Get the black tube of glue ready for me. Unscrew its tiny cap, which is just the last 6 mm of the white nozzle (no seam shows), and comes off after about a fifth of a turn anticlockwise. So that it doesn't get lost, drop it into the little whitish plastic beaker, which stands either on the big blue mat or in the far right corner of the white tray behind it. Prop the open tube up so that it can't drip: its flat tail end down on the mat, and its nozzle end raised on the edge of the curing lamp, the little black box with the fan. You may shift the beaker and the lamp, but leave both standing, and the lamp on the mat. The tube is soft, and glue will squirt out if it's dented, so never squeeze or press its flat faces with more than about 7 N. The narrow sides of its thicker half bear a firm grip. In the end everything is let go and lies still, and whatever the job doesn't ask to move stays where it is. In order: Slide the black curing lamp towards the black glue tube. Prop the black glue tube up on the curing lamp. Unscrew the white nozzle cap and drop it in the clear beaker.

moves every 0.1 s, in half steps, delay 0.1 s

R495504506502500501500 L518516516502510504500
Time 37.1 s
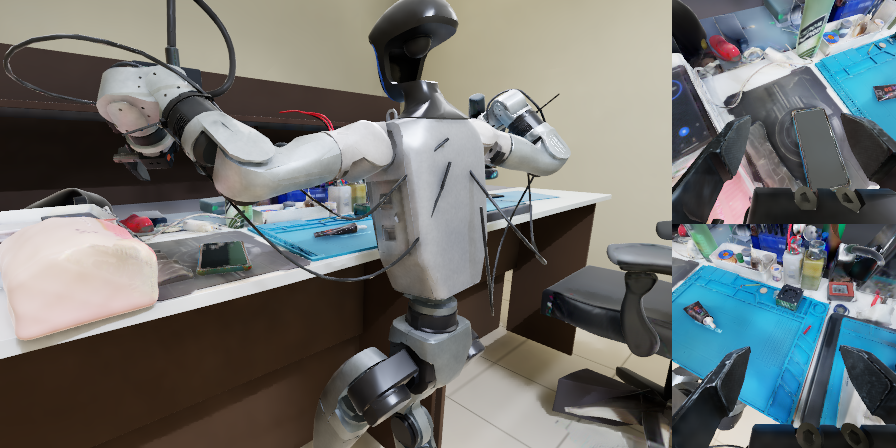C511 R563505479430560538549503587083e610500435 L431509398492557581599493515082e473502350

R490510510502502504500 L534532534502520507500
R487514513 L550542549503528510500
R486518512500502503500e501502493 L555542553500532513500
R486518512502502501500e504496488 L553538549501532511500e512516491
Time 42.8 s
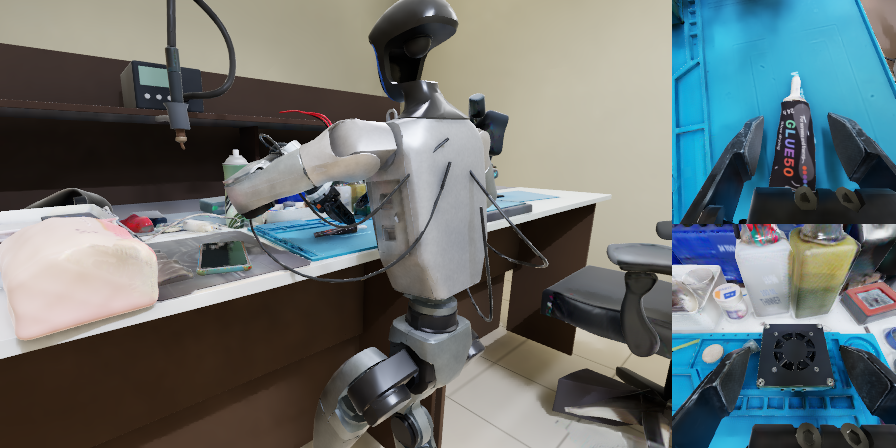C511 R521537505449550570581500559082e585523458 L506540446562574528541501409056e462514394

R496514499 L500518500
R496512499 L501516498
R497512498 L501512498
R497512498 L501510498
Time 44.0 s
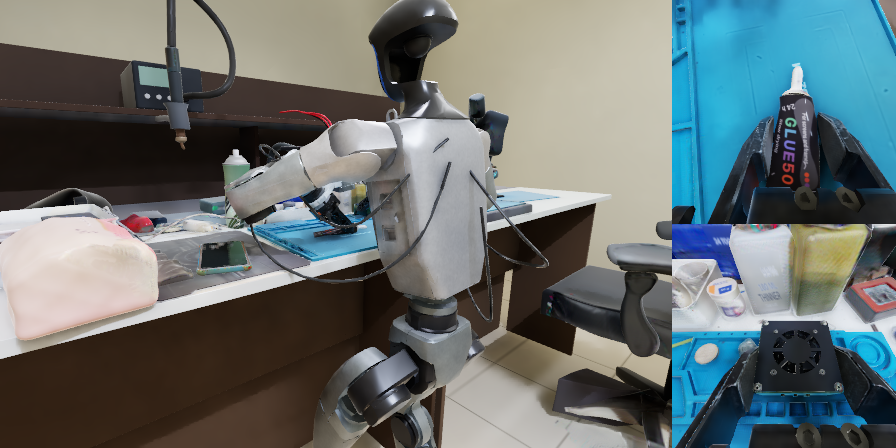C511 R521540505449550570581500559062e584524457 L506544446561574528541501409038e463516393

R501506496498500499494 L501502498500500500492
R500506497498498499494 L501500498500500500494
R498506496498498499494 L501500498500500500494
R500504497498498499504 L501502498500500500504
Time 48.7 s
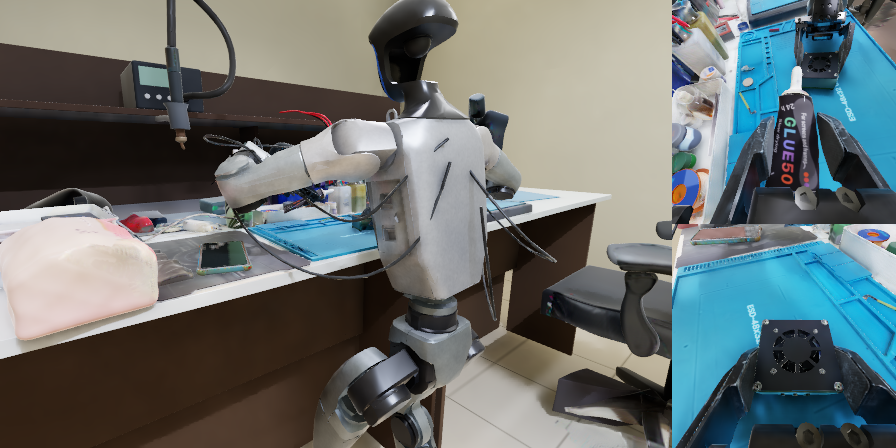C511 R517541457418551474472503596062e596514453 L487526455572553545546514412037e460510389

R497496508
R495496509
R495496509
R497496508
R497496508
R497496508
R497496508
R497496508
R498496506
R498496506
R498496506
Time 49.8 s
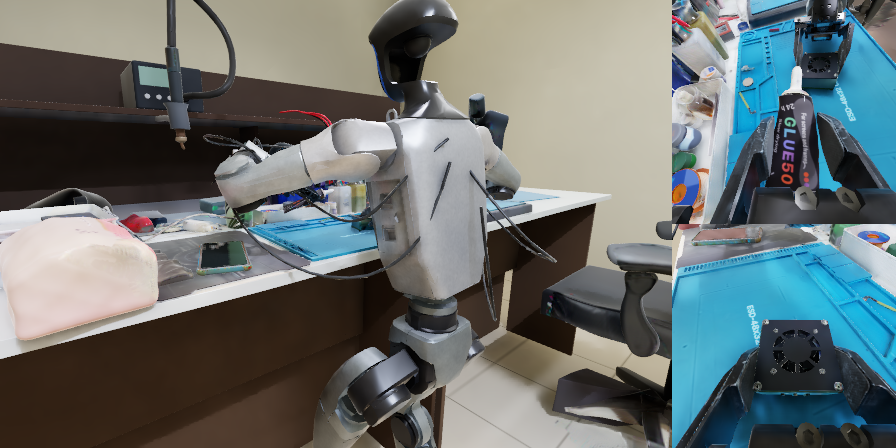C511 R516541458418550474471503596062e596515454 L487526455572553545546514412037e460510389

R498496503
R499496502
hold
hold
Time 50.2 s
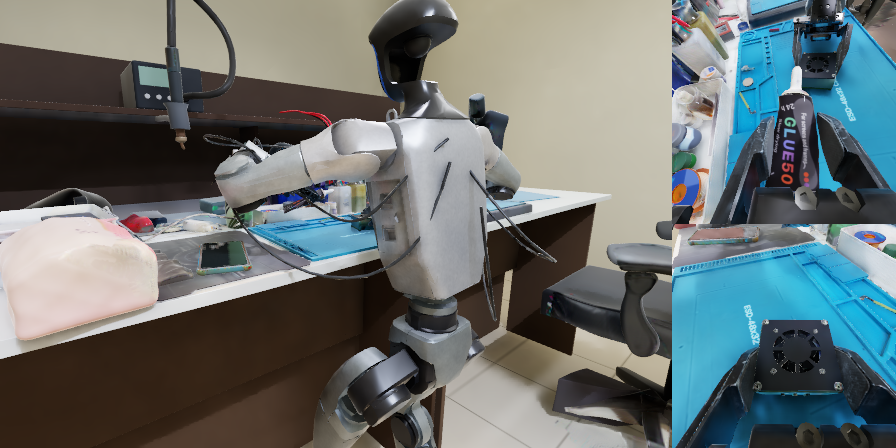C511 R516541458417550475472502596062e596515454 L487526455572553545546514412037e460510389

hold
hold
R500498497500500503519
R498498499502500501519
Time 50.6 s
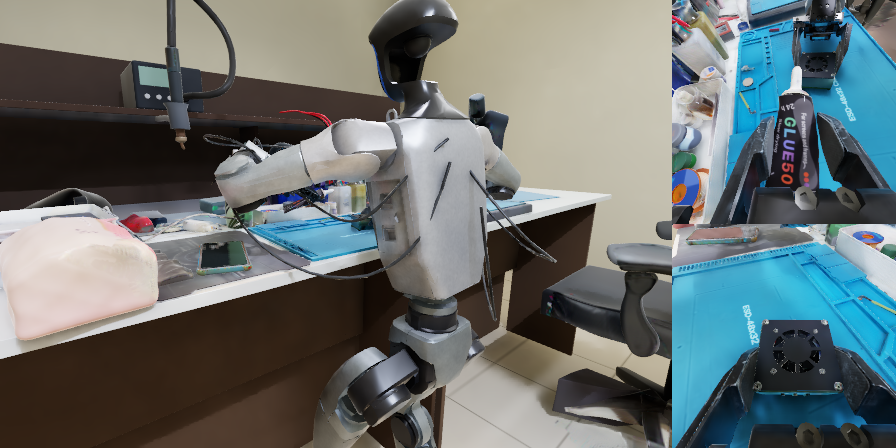C511 R516541459417550476473502596062e596515454 L487526455572553545546514412037e460510389

R500500497500500500512
hold
hold
hold
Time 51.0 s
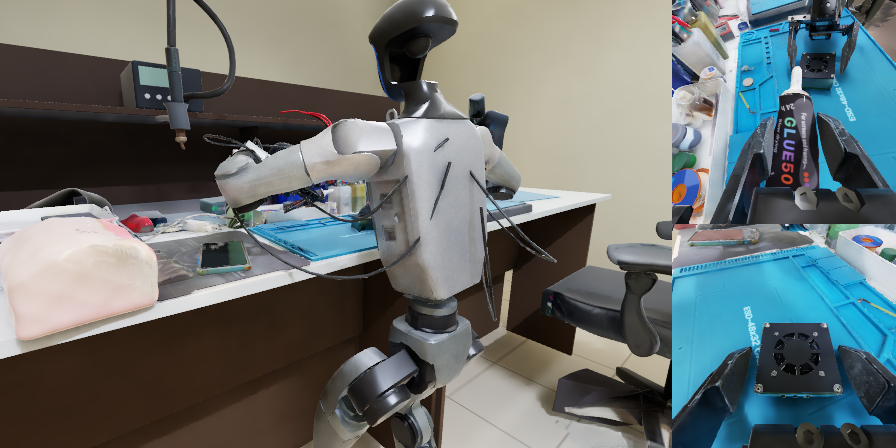C511 R516540458417550476473501596080e596515453 L487526455572553545546514412037e460510389

hold
R500492500
R500480500
R494456501498498506500
R489438501497494510500
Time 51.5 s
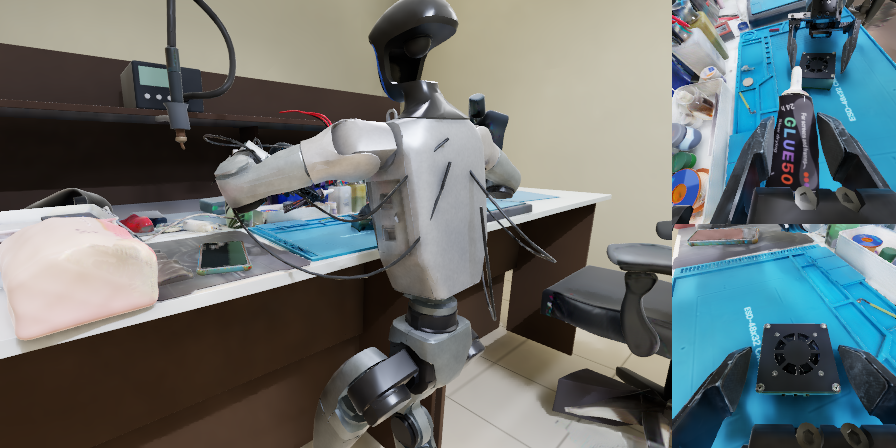C511 R516539459417550476472501596080e596514454 L487526455572553545546514412037e460510389

R478436503495492516494
R470440502492490517494
R462452506491492518489
R459462506491490518489
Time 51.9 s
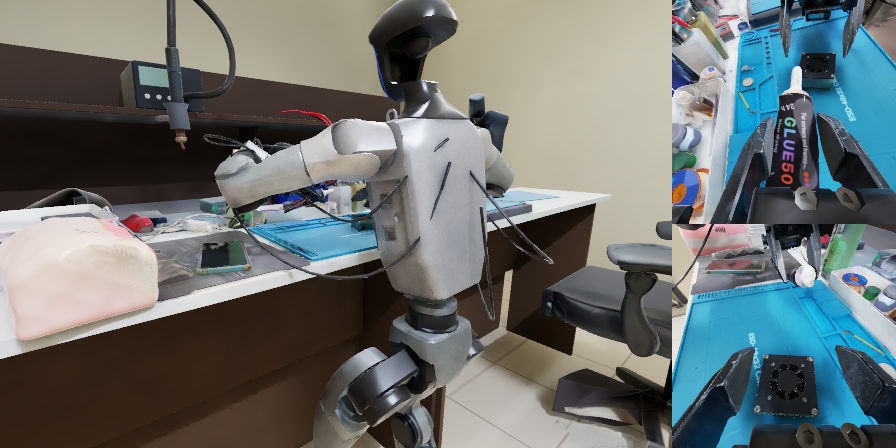C511 R512528459414542471468499595073e593513458 L487526455572553545546514412037e460510389

R458468505488490519489
R457468507490490520489
R472480506493494512489
R488492506496498505489
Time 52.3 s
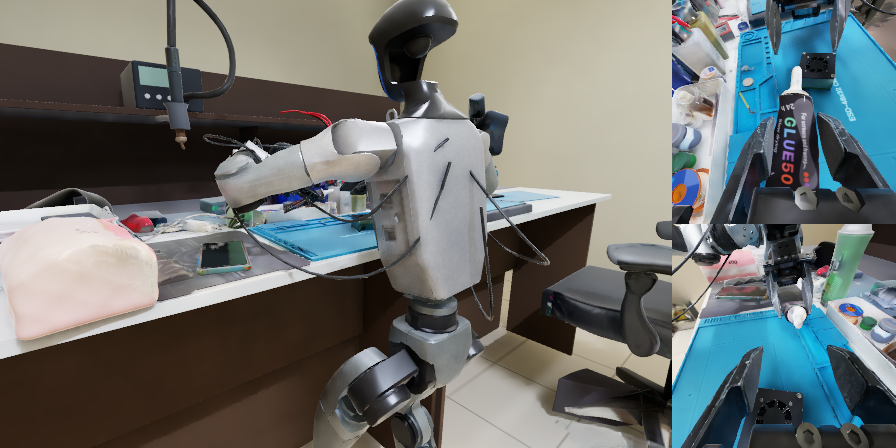C511 R504521460412530463462501592056e586516462 L487526455572553545546514412037e460510389

R498500503500500500489
R499496502502500501489
R499496502502500501489
R499496502502500501489
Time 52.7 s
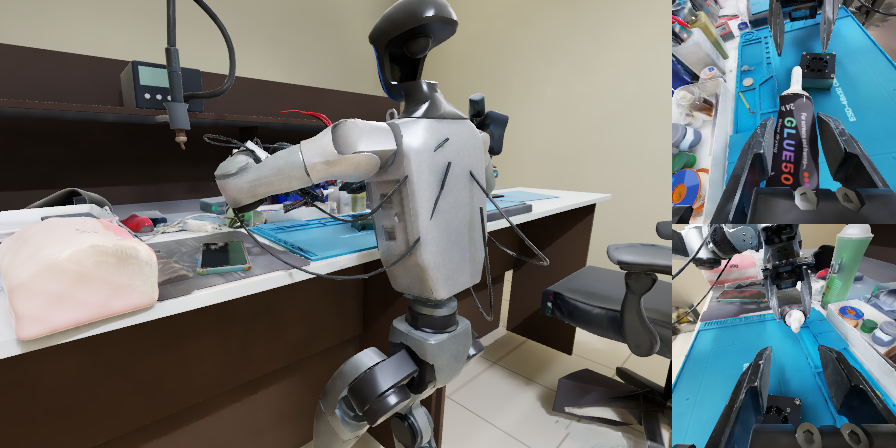C511 R504521460412529463461502592040e585516462 L487526455572553545546514412037e460510389

R499496502502500501489
R499496502500500500491
R499498502500500500495
hold
